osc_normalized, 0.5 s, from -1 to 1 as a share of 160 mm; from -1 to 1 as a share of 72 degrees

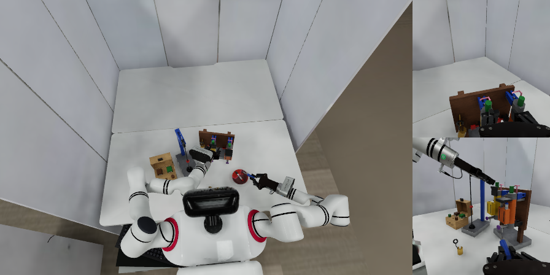R 280 -243 167, 58 77 -26, 80 -60 0, 12. L 411 -52 289, 77 -42 -48, -48 -88 0, 36. Camera -112 20 1326, 49 -3 -87, -10 -100 -2

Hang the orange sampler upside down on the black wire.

[0.000, 0.000, 0.000, 0.000, 0.000, 0.000, 1.00, -0.202, -0.170, -0.285, -0.063, -0.090, -0.067, -0.88]
